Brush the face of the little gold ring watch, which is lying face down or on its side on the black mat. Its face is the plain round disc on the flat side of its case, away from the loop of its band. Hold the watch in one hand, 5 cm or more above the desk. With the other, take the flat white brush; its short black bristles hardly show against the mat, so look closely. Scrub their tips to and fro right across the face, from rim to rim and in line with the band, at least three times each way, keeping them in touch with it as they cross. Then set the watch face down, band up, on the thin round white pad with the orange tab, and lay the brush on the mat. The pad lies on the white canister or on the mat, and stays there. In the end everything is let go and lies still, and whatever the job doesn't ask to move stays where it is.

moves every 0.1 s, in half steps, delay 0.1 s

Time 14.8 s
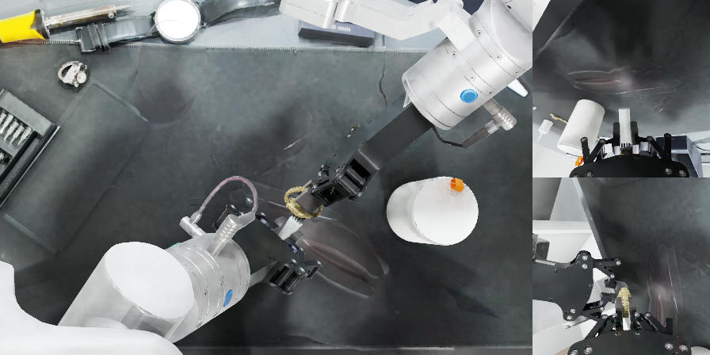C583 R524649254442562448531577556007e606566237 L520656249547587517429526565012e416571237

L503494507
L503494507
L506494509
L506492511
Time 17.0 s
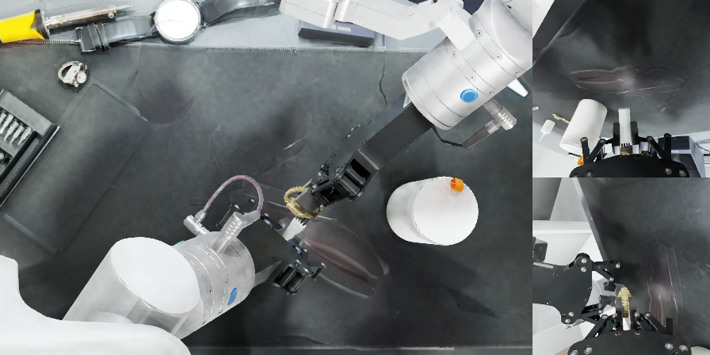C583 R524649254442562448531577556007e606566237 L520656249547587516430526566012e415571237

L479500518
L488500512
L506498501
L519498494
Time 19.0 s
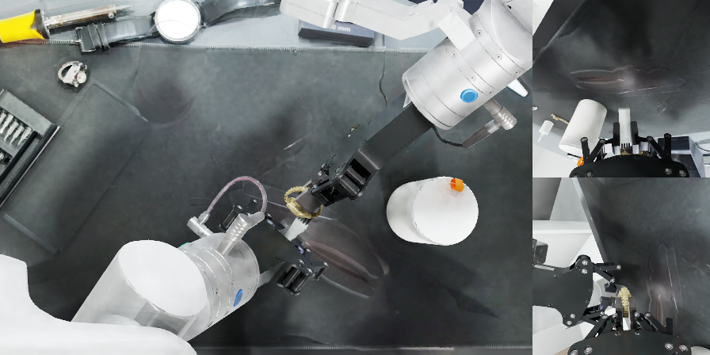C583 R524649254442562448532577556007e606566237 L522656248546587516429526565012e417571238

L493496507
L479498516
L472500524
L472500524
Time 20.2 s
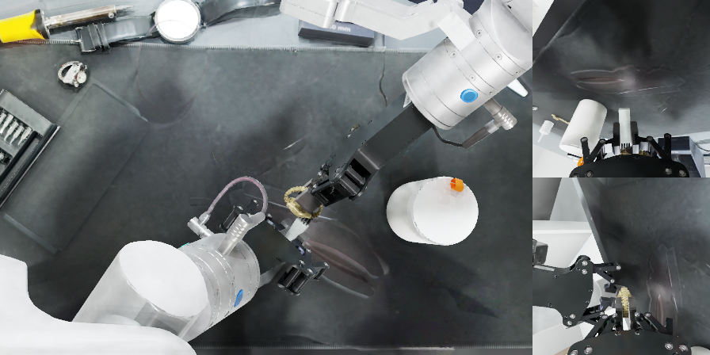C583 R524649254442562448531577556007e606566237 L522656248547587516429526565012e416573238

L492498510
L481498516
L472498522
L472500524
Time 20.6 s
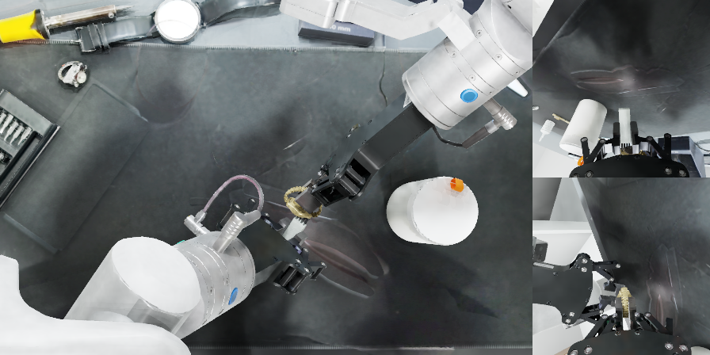C583 R524649254442562448531577556007e606566237 L520656249547587516429526566012e415572237

L481500518
L488500512
L505498503
L519496494
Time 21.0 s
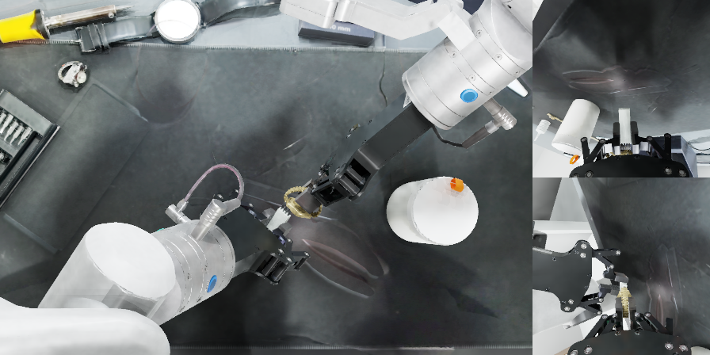C583 R524649254442562448531577556007e606566237 L518656250547587516429526565012e414572236

L528496488
L530496486e521516512
L521496492e514514508
L513496495
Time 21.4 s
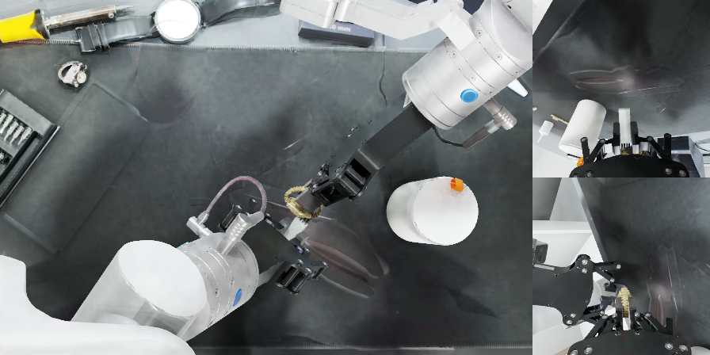C583 R524649254442562448531577556007e606566237 L522656248546587516429526565012e416573238

L495496507
L486498513
L483498516
L488498512
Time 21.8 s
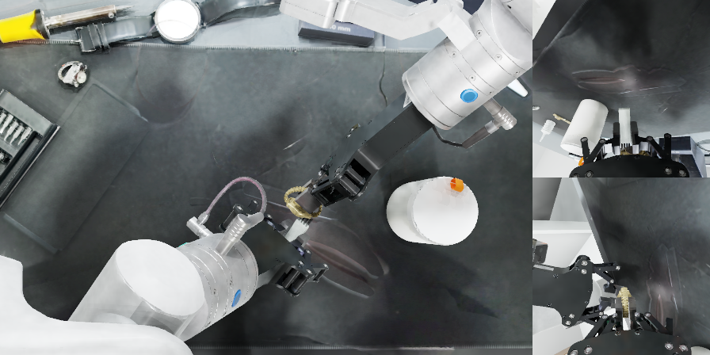C583 R524649254442562448531577556007e606566237 L521656248547587516429526566012e416574237

L490498512
L488498514
L485500515
L485500517
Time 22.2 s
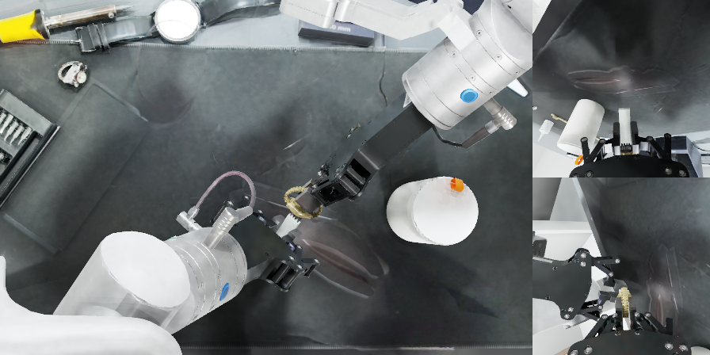C583 R524649254442562448531577556007e606566237 L519656249547587516429526566012e414573236

L488500514
L492498512
L494498509
L496498509
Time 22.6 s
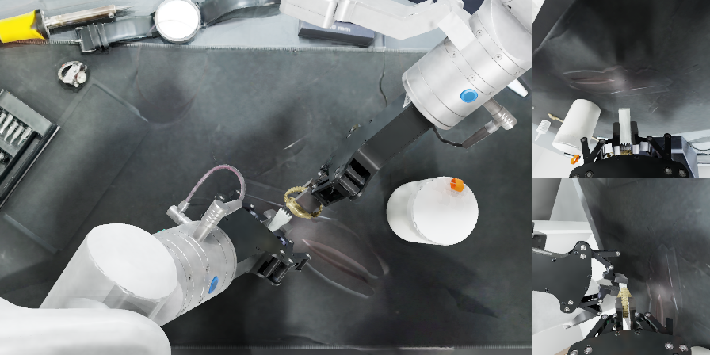C583 R524649254442562448531577556007e606566237 L517656250547587516429526566012e412573235

L498498509
L497498507
L497498507
L499498506
L501498506
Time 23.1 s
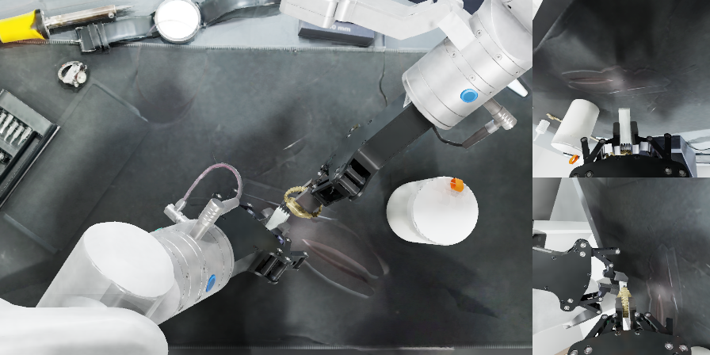C583 R524649254442562448532577556007e607565236 L517656251547587516429526566012e413573235

L501498506
R506496501509498496494 L493508495495496507490
R515492503519496492494 L485518485492494512490
R527478505528496488494 L480522471485492517490
R538470507534496487494 L473526464478490525490
R548464505536494487494 L472524469479490526490
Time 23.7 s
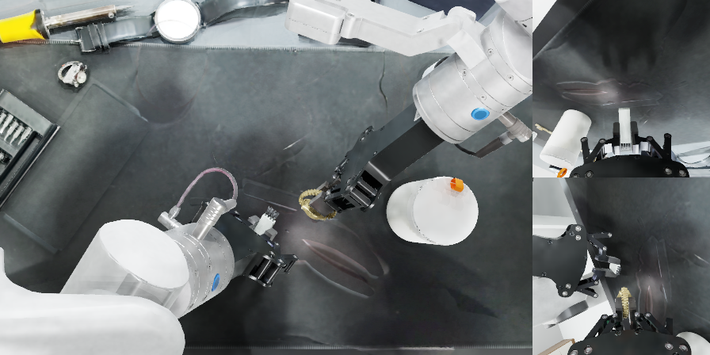C583 R530648254450576458535562570007e612560231 L512660247534593510421523557012e416572238

R553464502536494487494 L470522471479490526490
R557464499536494487494 L468522471477490527490
R558466497536494487494 L467522474478488525490
R558470495534494487494 L467522474478488525490
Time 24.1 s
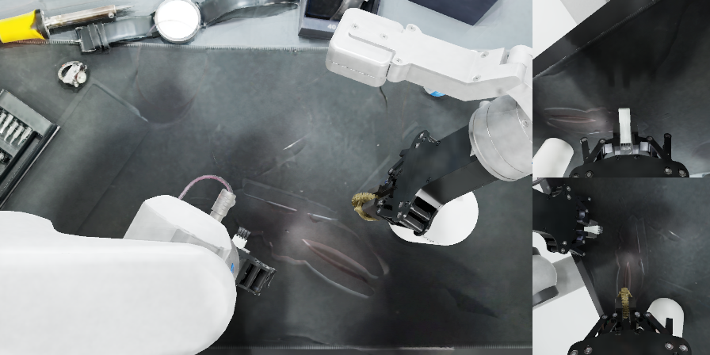C583 R542643253461589477536538585007e622555218 L506664243516599497413515546012e422570241

R552476496532496488494 L469520475480490524490
R532482498521498494494 L481514485487496517490
R526488497519498494494 L483514487487496515490
R530494498521498492494 L481516483485494517490e535480512
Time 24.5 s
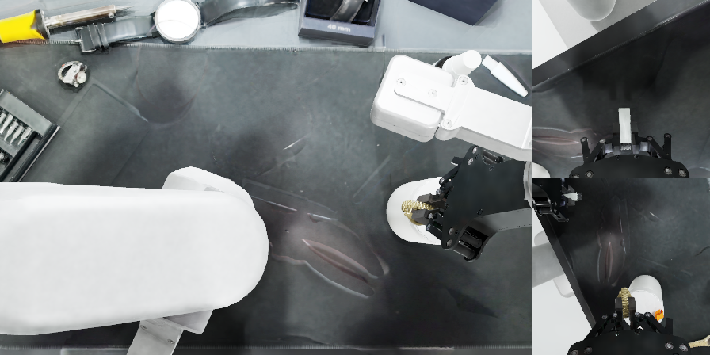C583 R550640252469595493536519592007e629555207 L501666240503599487408508539012e428569244

R526494497519498494494 L483516485487494515490e537474513
R518494501513498495494 L488512490492496510490
R512498500510500498494 L490512490493498507490
R513502502510500498494 L490514488493498507490
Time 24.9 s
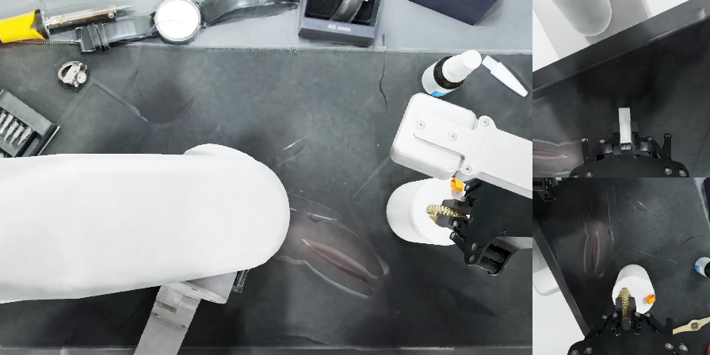C583 R555640251473596502534508594007e632557200 L499669239496598481406503535012e433566245

R512504500507500497494 L491514485493498505490e522486506
R512504500507500497494 L491514483493500505490e523482506
R512504500508498499494 L488512492495500507490
R510502500506500499494 L492512489495498505490
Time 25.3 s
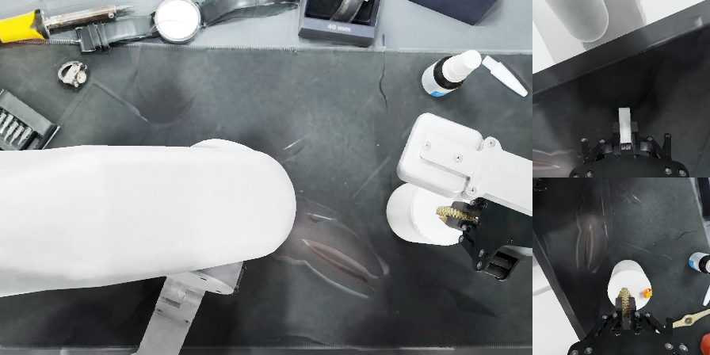C583 R558642251476597507533502594007e633559197 L497671238493597477406500533012e436565246

R504498501 L494508489
R503498504 L496504489e509496502
L498504488e509494502
R500498502 L499502492
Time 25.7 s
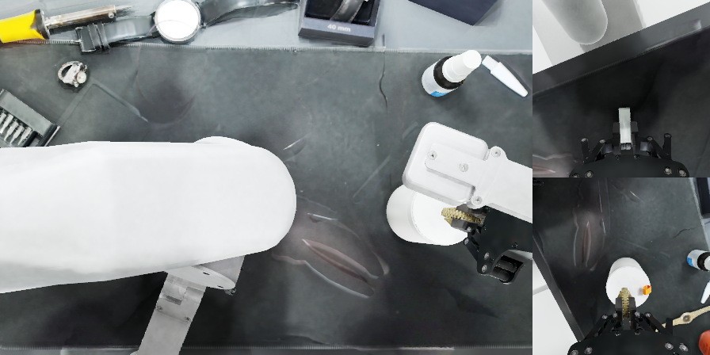C583 R558642250476597508534501594007e634560196 L497672238492597477405500533012e437564246

R501498504 L498502490
R501498504 L498502490
R500498502 L499502492
R500498502 L499502494
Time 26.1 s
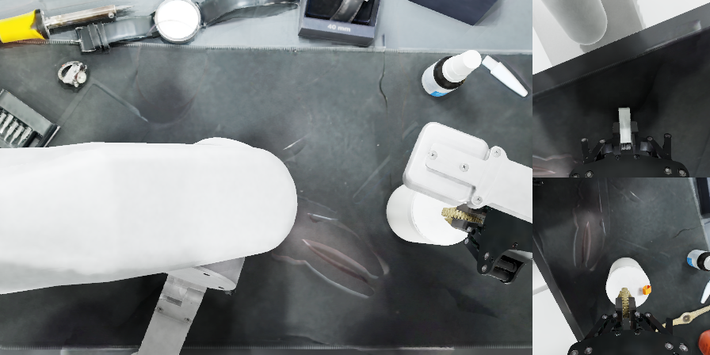C583 R558642250476597508534500594007e634560196 L496672237492597476405500533012e437564246

L499502496
hold
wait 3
R498504500 L500506498
R496510501500498500494 L499510496498502500490
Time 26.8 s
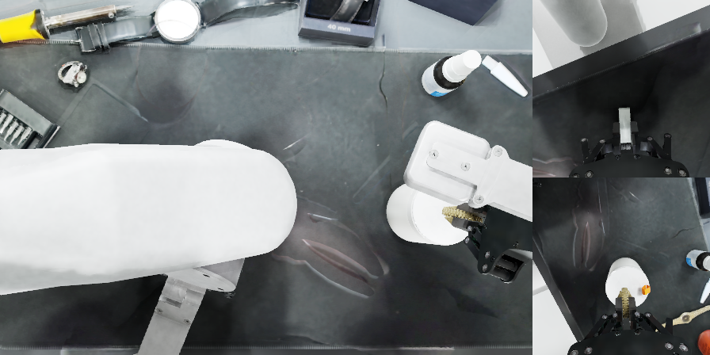C583 R558642251476597509534500594007e634560196 L496672236491597476406500533012e438565246

R496512499 L500510498
R497514496 L500510502
R497516496 L500510500
R497512494 L500508500e509496502
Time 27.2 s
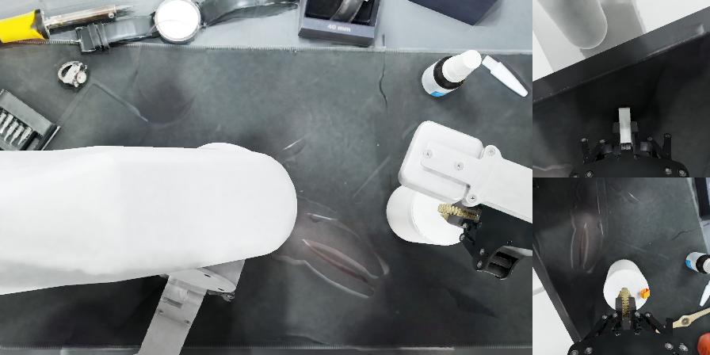C583 R558644251476597509533500594007e634560196 L496674235491596475406500534012e439566247

R499512494e502512502 L500506502e508494500
R497514496e502514502 L499504506
R499514494 L499502506
R501514496 L499502504
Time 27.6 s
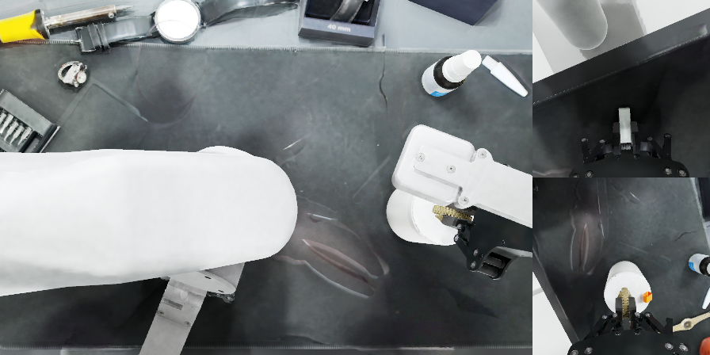C583 R557646251476597508533500594007e634561197 L496675235491596475406500534012e439565247

R500514498
R500510498
R499508496
R499508496
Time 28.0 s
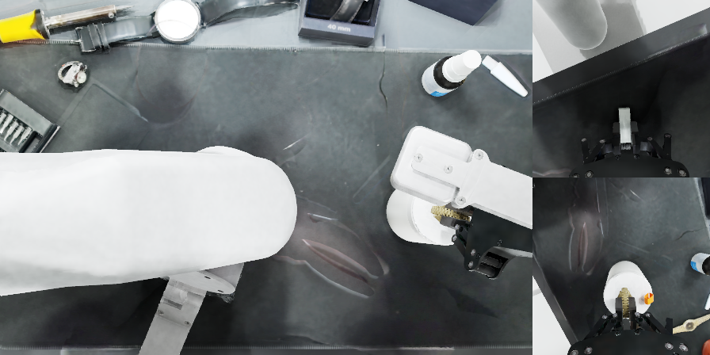C583 R557648251476597509533500594007e634562197 L496675235491596475406500534012e439565247

R499508496
R500508498
R498508498
R498508498
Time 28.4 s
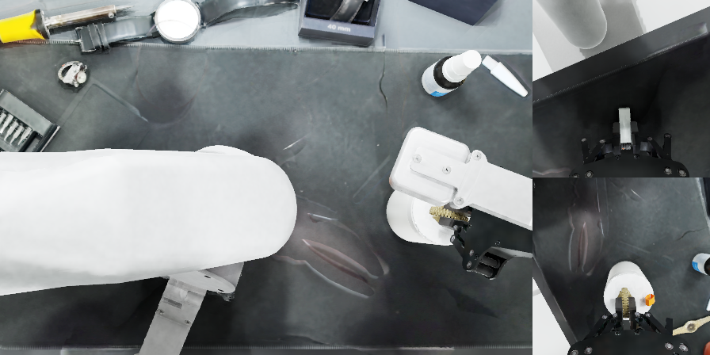C583 R558649251476597509533500594007e634562198 L496675235491596475406500534012e439565247

R499508496
R499508496
R499508496
R500500500
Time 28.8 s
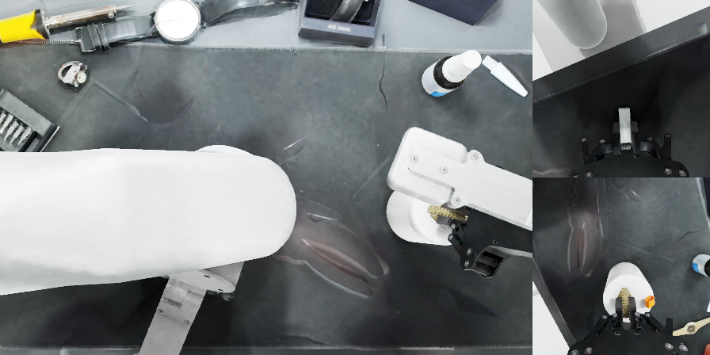C583 R557649251476597509533500594007e634562198 L496675236491596475406500534012e439565247

hold
hold
hold
hold
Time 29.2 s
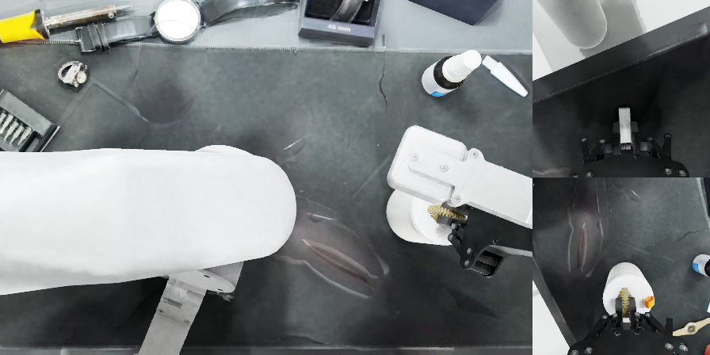C583 R557649251476597508533500594007e634562198 L496675236491596475406500534012e439565247

R500500500502500500514 L500498500500500500518
R500500500502500500513 L500496500500500500518
R500500498500500500510 L500496500500500500514
L500496500
R502482500 L502478502
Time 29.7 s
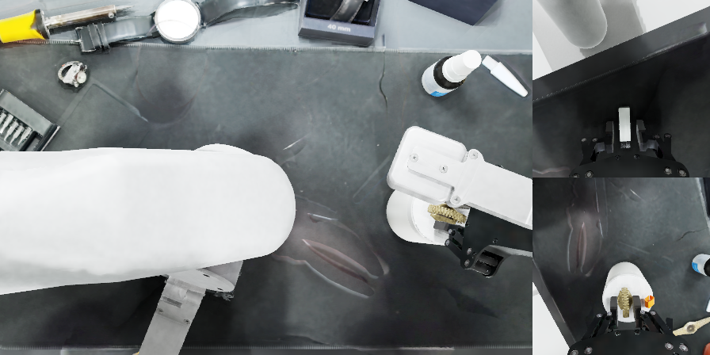C583 R557649251476597509533500594018e634562197 L496675236491596475406500533028e439564247

R504462497 L503460504
R505440503502500502540 L504440509502502500540
R505426503504500501540 L504428509502502500540
R505430507504500501540 L504432511502500500530
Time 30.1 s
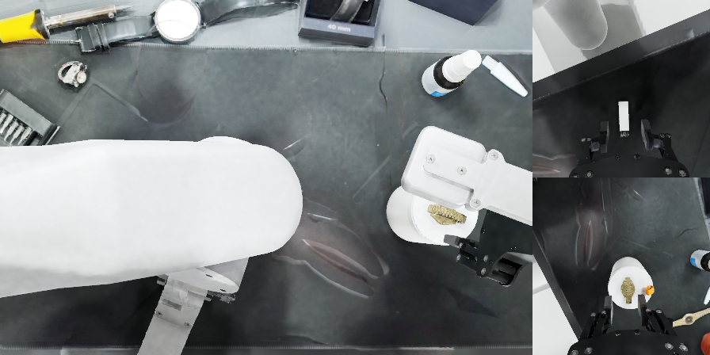C583 R559639250476597507533501594049e634561195 L496664236491596475406500534059e438559246

R505438507504500501521 L504442511502500500512
R503464507504502499510 L503468507e507462493
R501486508 L503488504e509476496
hold
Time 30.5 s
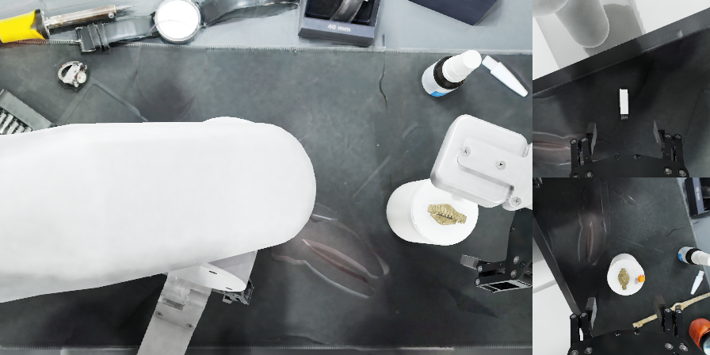C583 R559632250476597509534500594069e635561192 L497657238491597475406500533070e438552244

hold
hold
hold
hold
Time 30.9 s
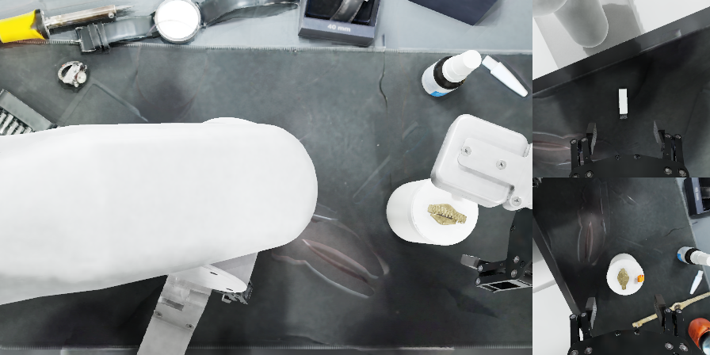C583 R559632250476597509533500594069e635561192 L497657238491597475406500533070e438551244

hold
hold
hold
hold
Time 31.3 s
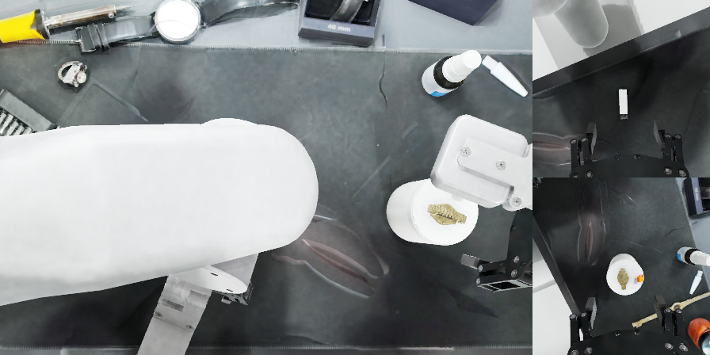C583 R559631250476597509533499594069e635561192 L497657238491596475406500533070e438551244

hold
hold
hold
hold
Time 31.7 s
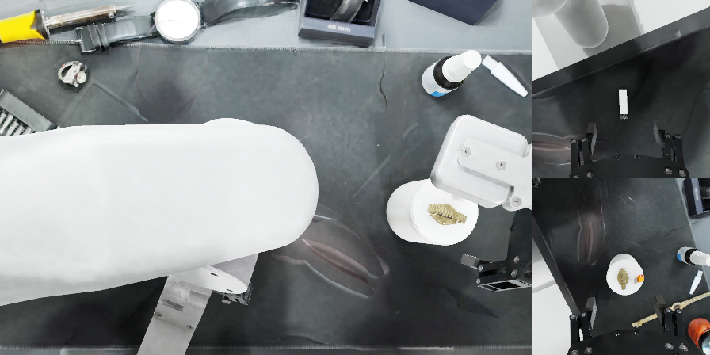C583 R559631250476597509533499594069e635561192 L497657238491596475406500533070e438551244

done
